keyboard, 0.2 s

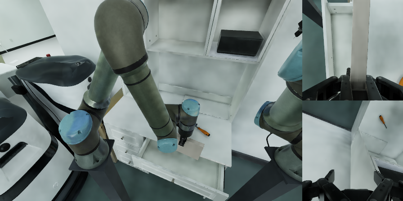R 671 200 644, 2 88 48, -100 -1 5, 88. L 158 714 454, 2 100 8, 44 -8 89, 25. Camera 870, -3 65 76, 100 4 0

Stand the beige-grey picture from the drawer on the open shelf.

L> r26 w19 i5 e8 l2 x25
